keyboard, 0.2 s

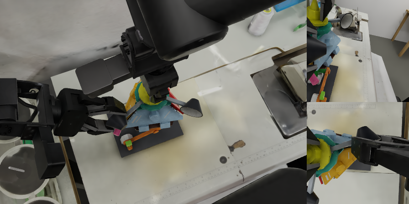R -2 531 225, -4 100 3, -41 -4 91, 30. L -83 556 169, 79 61 9, -52 74 -43, 51. Camera 799, 0 94 35, 100 0 0

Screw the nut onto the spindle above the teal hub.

R> f1 k1 e20 j1 x30 L> x41
